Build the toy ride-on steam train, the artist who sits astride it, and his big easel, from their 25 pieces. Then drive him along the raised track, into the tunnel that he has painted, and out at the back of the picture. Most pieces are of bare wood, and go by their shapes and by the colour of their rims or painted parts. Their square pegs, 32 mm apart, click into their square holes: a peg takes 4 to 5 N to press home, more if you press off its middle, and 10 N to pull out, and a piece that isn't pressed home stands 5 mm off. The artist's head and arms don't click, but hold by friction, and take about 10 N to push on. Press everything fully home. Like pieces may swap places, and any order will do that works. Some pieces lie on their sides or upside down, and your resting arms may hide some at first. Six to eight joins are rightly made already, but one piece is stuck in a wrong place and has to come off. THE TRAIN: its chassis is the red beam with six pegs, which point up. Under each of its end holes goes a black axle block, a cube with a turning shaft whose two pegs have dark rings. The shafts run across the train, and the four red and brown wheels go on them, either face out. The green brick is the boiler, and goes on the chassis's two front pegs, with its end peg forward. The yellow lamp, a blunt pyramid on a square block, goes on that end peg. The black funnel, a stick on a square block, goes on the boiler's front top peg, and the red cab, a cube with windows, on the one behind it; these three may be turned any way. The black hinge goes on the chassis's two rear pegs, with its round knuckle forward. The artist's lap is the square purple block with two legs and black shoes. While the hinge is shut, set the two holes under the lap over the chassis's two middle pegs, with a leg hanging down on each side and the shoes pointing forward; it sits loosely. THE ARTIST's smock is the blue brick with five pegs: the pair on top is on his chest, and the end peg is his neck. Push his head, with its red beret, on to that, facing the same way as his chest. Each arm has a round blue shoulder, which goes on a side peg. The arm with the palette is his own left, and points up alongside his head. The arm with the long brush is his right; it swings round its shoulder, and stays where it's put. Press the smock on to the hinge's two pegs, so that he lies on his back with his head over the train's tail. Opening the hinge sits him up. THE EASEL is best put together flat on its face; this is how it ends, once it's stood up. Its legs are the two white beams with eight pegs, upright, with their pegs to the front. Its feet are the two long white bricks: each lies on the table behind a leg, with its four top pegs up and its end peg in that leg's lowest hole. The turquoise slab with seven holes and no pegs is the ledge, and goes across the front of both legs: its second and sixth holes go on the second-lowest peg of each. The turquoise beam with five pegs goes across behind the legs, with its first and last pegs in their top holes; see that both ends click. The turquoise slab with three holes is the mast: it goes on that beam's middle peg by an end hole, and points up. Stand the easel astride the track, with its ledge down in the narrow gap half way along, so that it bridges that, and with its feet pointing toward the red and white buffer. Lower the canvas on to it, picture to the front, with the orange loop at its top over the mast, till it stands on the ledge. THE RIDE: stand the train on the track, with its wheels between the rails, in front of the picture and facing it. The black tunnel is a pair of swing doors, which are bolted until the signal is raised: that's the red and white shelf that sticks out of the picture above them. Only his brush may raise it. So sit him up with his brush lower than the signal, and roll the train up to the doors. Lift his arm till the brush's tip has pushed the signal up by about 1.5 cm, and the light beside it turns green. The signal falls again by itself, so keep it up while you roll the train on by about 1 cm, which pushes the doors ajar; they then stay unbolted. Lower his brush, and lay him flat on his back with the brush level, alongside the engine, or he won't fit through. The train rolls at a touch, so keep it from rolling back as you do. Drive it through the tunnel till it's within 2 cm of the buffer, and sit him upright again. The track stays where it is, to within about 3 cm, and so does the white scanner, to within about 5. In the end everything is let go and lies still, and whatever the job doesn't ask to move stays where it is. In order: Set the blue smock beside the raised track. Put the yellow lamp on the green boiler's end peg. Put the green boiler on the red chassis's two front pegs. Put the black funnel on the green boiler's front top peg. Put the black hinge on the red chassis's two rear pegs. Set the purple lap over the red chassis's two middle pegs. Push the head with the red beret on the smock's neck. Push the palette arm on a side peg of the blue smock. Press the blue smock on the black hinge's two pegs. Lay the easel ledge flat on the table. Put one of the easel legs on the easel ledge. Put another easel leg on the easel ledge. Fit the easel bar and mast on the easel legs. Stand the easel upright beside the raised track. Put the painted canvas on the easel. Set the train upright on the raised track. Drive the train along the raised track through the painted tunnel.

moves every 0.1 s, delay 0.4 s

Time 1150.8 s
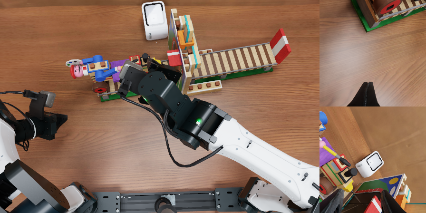C571 R490652328465543583540426555036 L428696307553572545585453476000

R483520498515488476500 L490498532492486473500
R484521497515489475500 L492498533491486472500
R485522496515489475500 L494498534491486472500
R486522495516490475500 L497499535490486471500
R487523495516491475500 L500499535490486471500
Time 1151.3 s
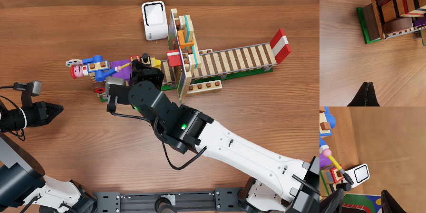C571 R482656328460534585513410542036 L424698316565562544571429494000

R488525494516491474500 L503499535489486470500
R489526493516492474500 L504499534489486470500
R490528492516492474500 L508499532490487472500
R491529491516492474500 L513500530491488474500
R493531491515493475500 L523498524493491479500
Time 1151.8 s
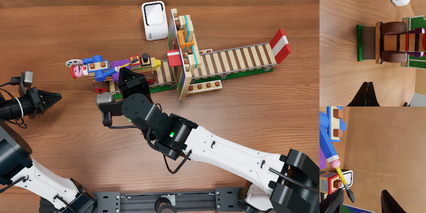C571 R476661326456525586486403521036 L422699326574548547547413515000

R495530491514495477500 L531500514493494482500
R496528492512496479500 L534499505492496484500
R496523500508497484500 L528491503494497488500
R496518506505498488500 L522489503496497489500
R495514510503499492500 L519492502496498490500
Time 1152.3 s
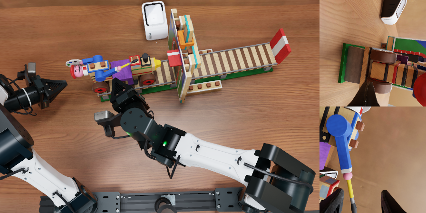C571 R472670323453518586462407498036 L427702337576537553529407524000

R495510510502499495500 L517495500496499490500
R494505511502499497500 L516496499497500492500
R493500512 L514495500498500493500
R491498512 L514494500499500493500
R491496512 L513495500499500494500
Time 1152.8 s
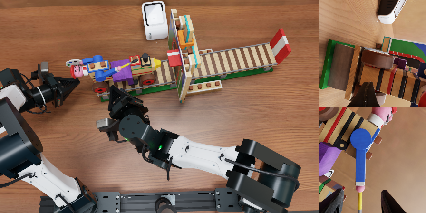C571 R470678323453519586449414491036 L435701339576536554524407528000

R492495510 L512496498499500494500
R493494508 L509496498499501494500
R494494506 L507497498499501494500
R494494505 L505497498499501495500
R494494505 L505497498500501495500
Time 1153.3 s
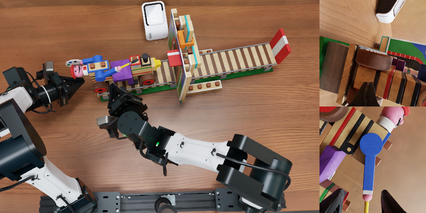C571 R469680326454519587447415491036 L438701339576535554522407529000

R495494505 L505497498500501495500
R495494505 L505497498500501495500
R495494505 L505497498500501495500
R495494505 L505497498500501496500
R495494505 L505497498500501496500
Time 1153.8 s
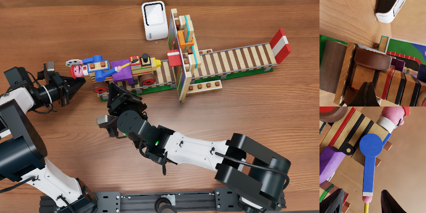C571 R469680326454519586448415491036 L439701339576535554521407530000

R495494505 L505497498501502496500
R496495504 L505497498501502496500
R497497502 L505497498501502496500
R498499501 L505497499501502496500
L505497499501502496500
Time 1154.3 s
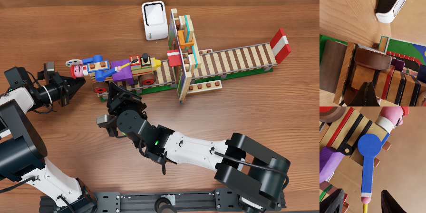C571 R468679327453518586448415490036 L439701339576535554521407530000

L505497499501501496500
L505497499501501496500
L505497498500502496500
L505497498501502496500
L505497499501502496500
L505497499502502496500
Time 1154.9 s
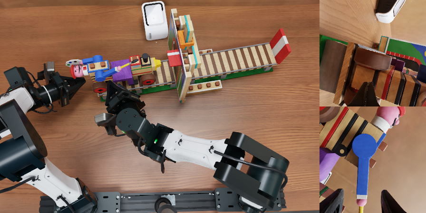C571 R467678327452518586449415489036 L439701339576535554521407530000

L505497499502502496500
L505497499502502496500
L505497499502502496500
L505497499501502496500
L505497499501502496500
L505496499502502496500
L506496499502502495500
L507495499502502495500
L507495499502503494500
L506496499502502495500
L504497499501501497500
L504498499501501497500
L504498499501501497500
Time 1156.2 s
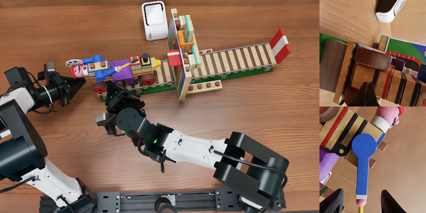C571 R467678327452518586449415489036 L439701339577535554520407531000

L504498499501501497500
L504498498500501496500
L504498498500501496500
L504498498500501496500
L504498498500501496500
L504498498500501496500
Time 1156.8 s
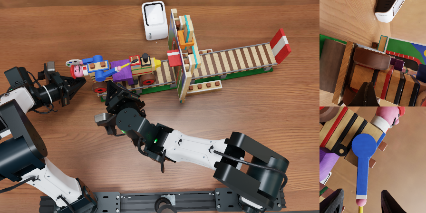C571 R467678327452518586449415489036 L439700339577534554520407530000

L504498498500501496500
L504498498500501496500
L504498498500501497500
L504499499500501497500
L503499499
L503500499
L502500499
L502500499
L502500499
hold
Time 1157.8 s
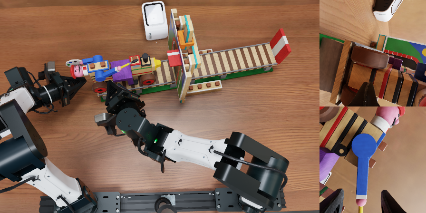C571 R467678327452518586449415489036 L439700339577533554519406530000

L502500499
L502500499
hold
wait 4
R498501506
R496503513500500501500
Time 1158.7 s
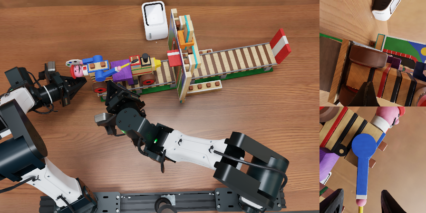C571 R467678327452518586449415489036 L440700339578532554518406529000

R494504516499500502500
R494505514
R494504510
R495502506
R496502505
R496502506
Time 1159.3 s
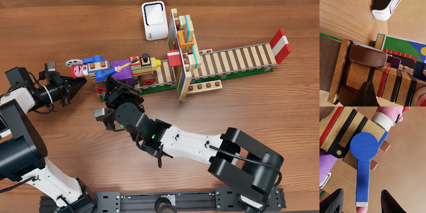C571 R466679332453517587450414490036 L440700339578532554518406529000

R496502507
R496503508
R496503506
R497503503
R498503501
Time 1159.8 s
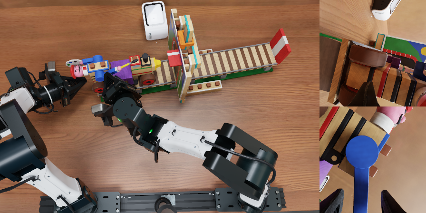C571 R464680335453517586451414490036 L440700339578532554518406529000

R499502500
hold
R500502500
R500502500
R500502500
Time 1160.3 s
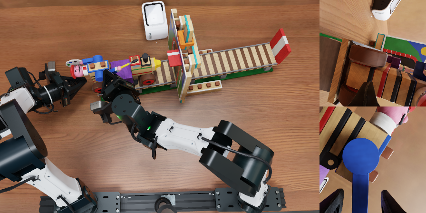C571 R463680336452517586451413490036 L440700339578532554518406529000

R500502500
R500502500
R500502500
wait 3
R500501500500500500494
R500501500500500500494
R500500500500500500488
R500500500500500500488
R500500500500500500488
R500500500500500500489
R500500500500500500491
R500500500500501500493
